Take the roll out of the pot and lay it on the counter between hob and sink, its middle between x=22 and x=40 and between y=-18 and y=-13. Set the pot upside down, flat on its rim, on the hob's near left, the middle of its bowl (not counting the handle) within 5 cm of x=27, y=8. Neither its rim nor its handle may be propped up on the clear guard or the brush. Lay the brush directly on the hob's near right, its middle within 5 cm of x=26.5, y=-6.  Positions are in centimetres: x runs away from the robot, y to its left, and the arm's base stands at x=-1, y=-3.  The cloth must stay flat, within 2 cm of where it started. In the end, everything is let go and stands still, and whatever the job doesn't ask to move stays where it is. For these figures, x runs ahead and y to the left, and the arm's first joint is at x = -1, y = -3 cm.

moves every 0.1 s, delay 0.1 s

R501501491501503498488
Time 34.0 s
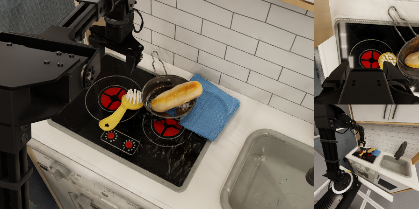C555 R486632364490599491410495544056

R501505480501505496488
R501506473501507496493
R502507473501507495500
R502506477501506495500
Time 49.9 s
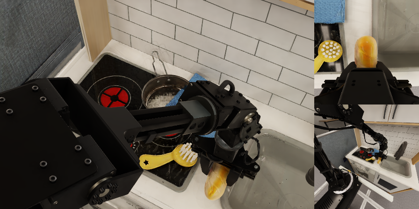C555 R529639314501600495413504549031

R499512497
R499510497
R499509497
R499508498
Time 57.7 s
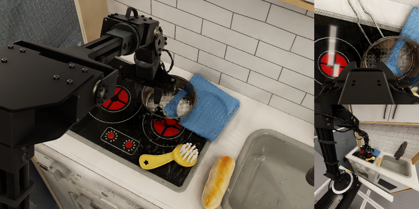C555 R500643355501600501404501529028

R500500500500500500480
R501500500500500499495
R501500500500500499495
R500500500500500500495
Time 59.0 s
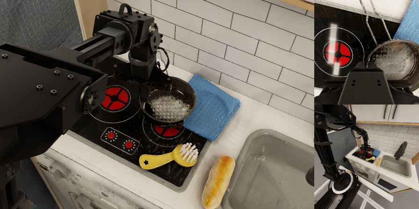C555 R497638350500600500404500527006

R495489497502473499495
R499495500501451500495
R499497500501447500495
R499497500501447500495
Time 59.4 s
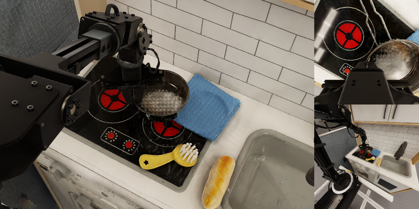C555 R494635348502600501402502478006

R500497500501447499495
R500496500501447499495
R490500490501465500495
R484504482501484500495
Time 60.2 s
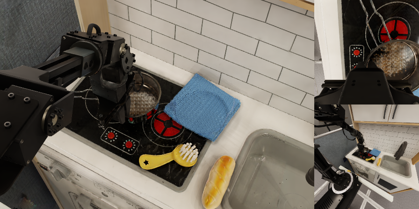C555 R487638341502600501455502411006

R495510497
R496508497
R497507498500498500495
R498507498
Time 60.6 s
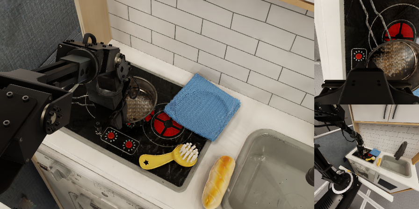C555 R486641340503600503457504410006

R498507498
R497507498
R497506498
R498503500
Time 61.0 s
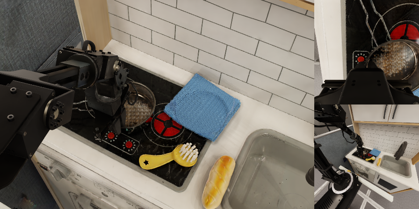C555 R485643339503600503457504410006

hold
R499502499
R499502499
R499502499
R499502499
hold
R500501499500499500540
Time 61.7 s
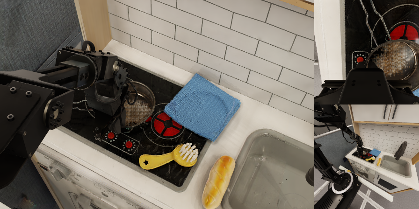C555 R485643340503600504457505410006

R499501499500499500540
R500500500500500500534
R501498502501500500515
R501498501
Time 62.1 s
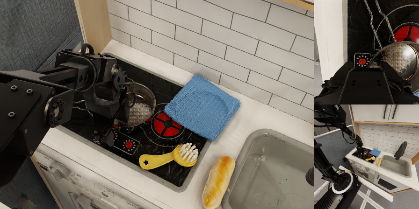C555 R485645339503600503458504409047

R501498501
R501498501
hold
R500484501
R500470501
R494468503500498496500
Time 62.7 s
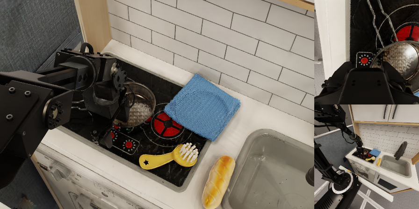C555 R484643338502600500458501409050

R488470508501497492500
R487482507500494488500
R490491506499491485500
R490496504498491484500
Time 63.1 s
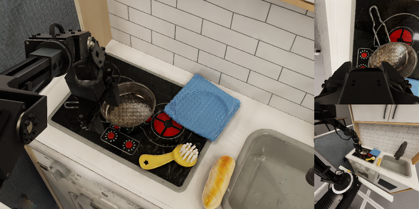C555 R482634339515599500464505407050

R489497504498491483500
R489499505497492484500
R488500505497492484500
R487502505497492483500
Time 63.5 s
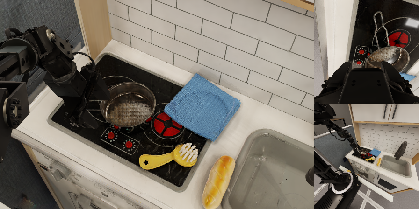C555 R479633340538593500476510403050

R487503505497491483500
R486504505496491483500
R486504505496492483500
R485504506497492483500
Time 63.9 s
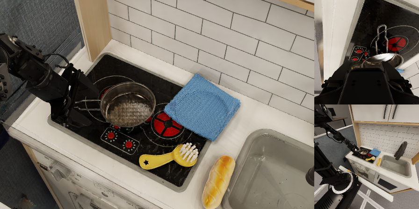C555 R476634342559581501489509401050

R486504505497492483500
R487504505497492485500
R489504504498493487500
R491502503499495489500
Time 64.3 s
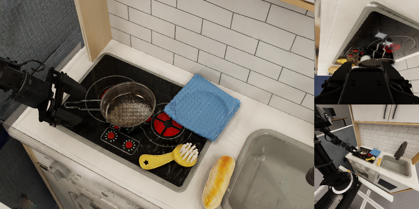C555 R472635344575566505501505400050

R492502503499496490500
R492502504499496490500
R492501504499496489500
R493502502499497492500
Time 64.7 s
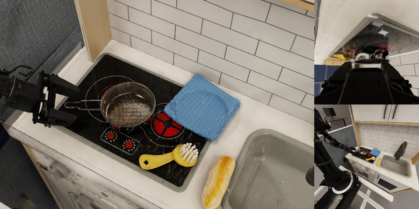C555 R469636345584554508508502400050

R495501501500498496500
hold
hold
hold
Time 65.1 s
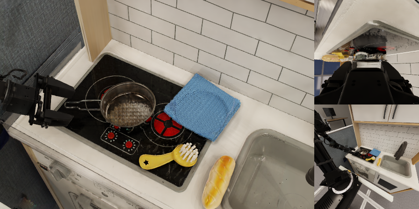C555 R468636345586551510511500401050

hold
hold
hold
hold
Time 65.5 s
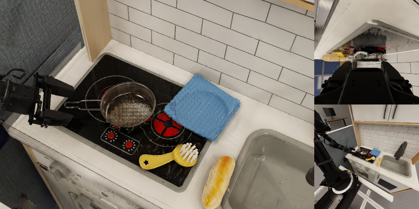C555 R468636345586550510511501401050

R504505502500501500500
R507508504500502500500
R508508505500502499500
R506505503
R506505502500502500500
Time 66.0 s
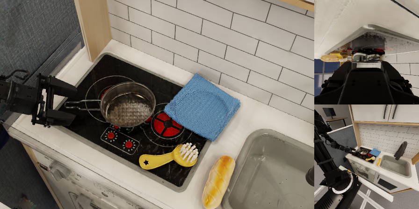C555 R469638346587548509510500401050

R506505503
R507506503501502500500
R507506503501503500500
R507507504
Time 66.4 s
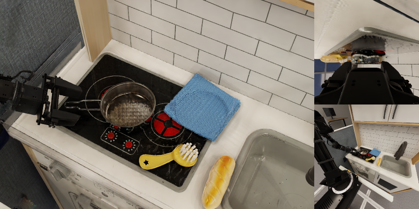C555 R471639347588547507508501400050

R505505503
R503503501
R502502501
R502501501
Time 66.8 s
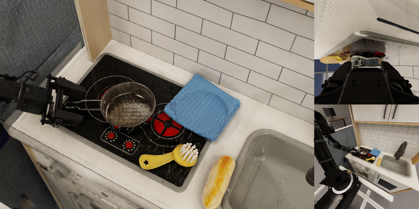C555 R472640348588547506507501400050

hold
hold
R500500500500500500460
R500500500500500500460
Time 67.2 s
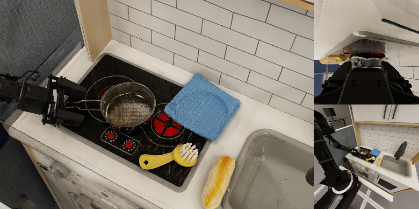C555 R472641348588547506507501400043

R500500500500500500464
R500500500500500500481
R500500500500500500481
R500500500500500500481
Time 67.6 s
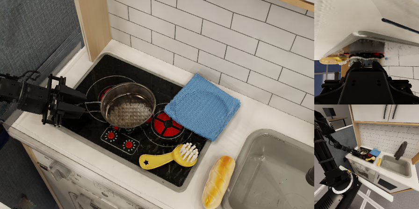C555 R472641348588547506507501400020

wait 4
R500485501
R501470501
R506461499504505500490
R510457497508510499490
R514462496509513498490
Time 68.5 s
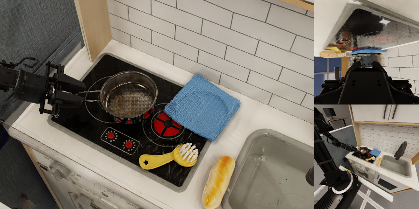C555 R474631349589546506504505400020

R515467495511516498490
R515473494512517497490
R514477494512517497490
R508486496527521496490
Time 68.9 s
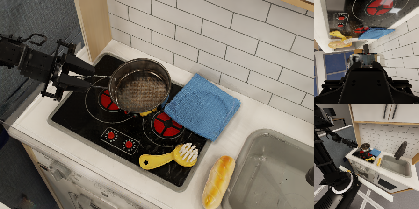C555 R479620347590543494484519403020

R503493498544524495490
R501497498547524494490
R500497498547524494490
R500497498546524494490
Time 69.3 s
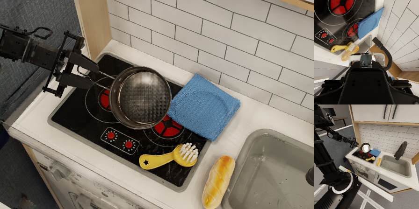C555 R481617347590543489459572444020

R500497498547524494490
R500496498546524493490
R500496498546524493490
R500496498547524494490
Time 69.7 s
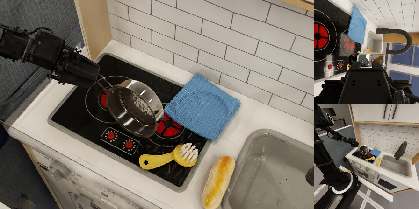C555 R482616346589544487459589521020

R500497498547524494490
R500496498546524494490
R500497498546524494490
R501496498547524494490
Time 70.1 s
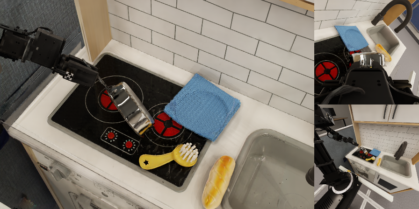C555 R482616345588546487486550585020

R501496498547524494490
R504503496526515496490
R507509495506506499490
R497515497
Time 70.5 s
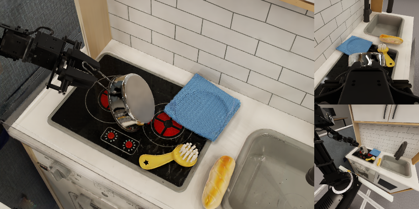C555 R482616344588547488514500599020

R485518500
R480521501499500502490
R478521501499499505490
R477526501499499508490
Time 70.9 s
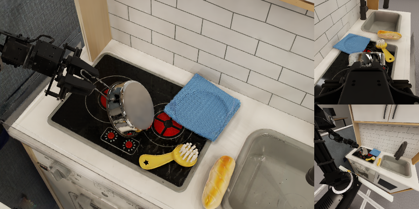C555 R480621344587546485518498598020

R477530501499499509490
R481530501499499508490
R486527499499499507490
R489523499499499506490
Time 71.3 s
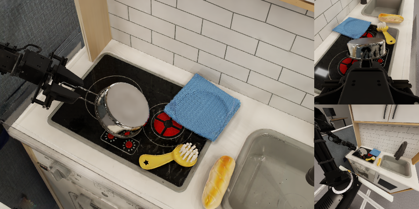C555 R472630345583554487517498599020

R492515499498500504490
R494514498498500504490
R495514498499500504490
R495514498499500503490
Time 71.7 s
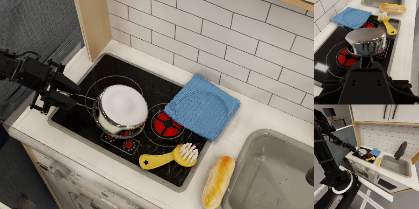C555 R470635346581558487516499599020

R495514497499500503490
R495513497499500504490
R495512498498500504490
R495512498499500503490
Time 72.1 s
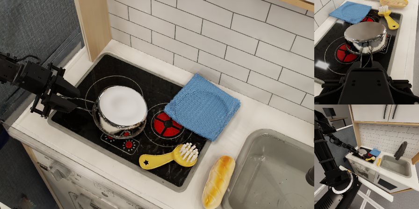C555 R470638346579560488517498599020

R497509497
R497507497
R497505497
R497505498
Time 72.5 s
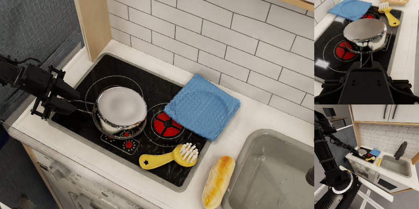C555 R469639346578561488517499599020

R497505497
R497505497
R497504498
R498502499
R498501499
hold
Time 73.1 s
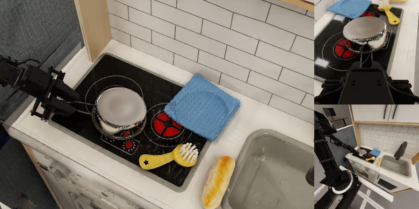C555 R469640346578562487517499599020

hold
hold
hold
R500500500499500500523
R500500500499500500523
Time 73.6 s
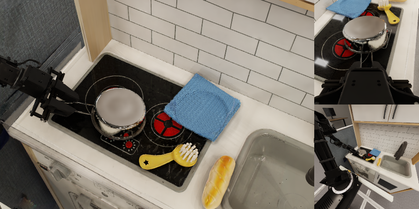C555 R469641346577562487517499599022

R501499500500500499518
R502497501
R502497501
R501497501
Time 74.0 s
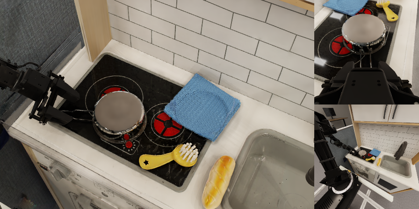C555 R468642345577563486518501598041

R501498501
R502486500
R502474500
R504462500
R507456499
R505471500
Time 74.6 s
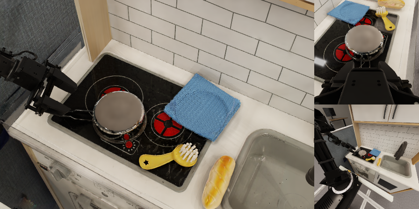C555 R468632345577562486516502599041

R502489501
R502497500
R502498500
R502498500
R502499500
R502499500
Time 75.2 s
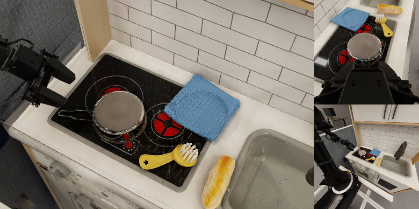C555 R469627345576563487517500599041

hold
hold
hold
hold
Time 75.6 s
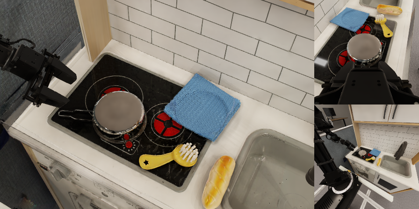C555 R469627345576563486517501599041

hold
hold
hold
hold
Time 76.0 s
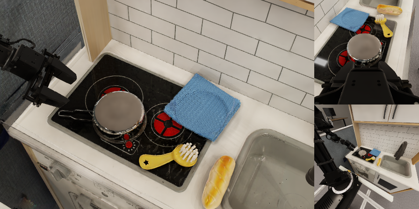C555 R469627345576563486517501599041

hold
hold
hold
hold
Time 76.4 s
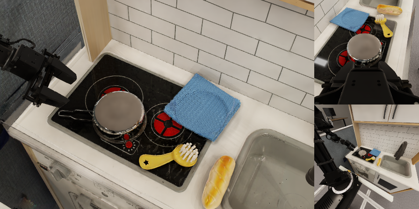C555 R469627345576563486517501599041

hold
hold
hold
hold
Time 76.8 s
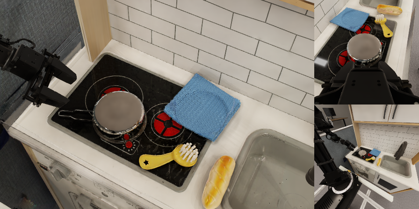C555 R469627345576563486517501599041

done
